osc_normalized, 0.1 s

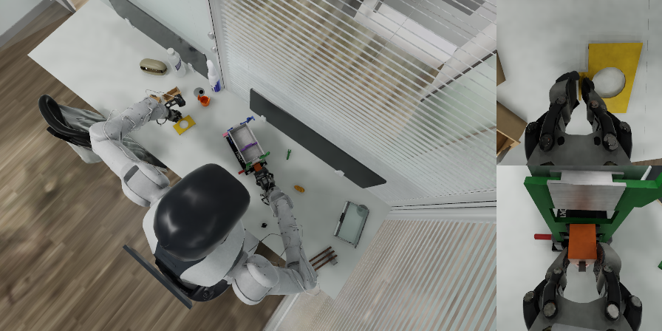R 371 3 82, 35 82 -46, 93 -37 5, 39. L 330 592 23, 36 -8 -93, -21 -98 1, 4. Camera 139 -96 1312, 17 13 -98, 63 -77 1

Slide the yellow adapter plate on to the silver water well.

[0.000, 0.000, 0.000, 0.000, 0.000, 0.000, 0.06, 0.000, -0.004, 0.076, 0.000, 0.000, 0.000, 1.00]
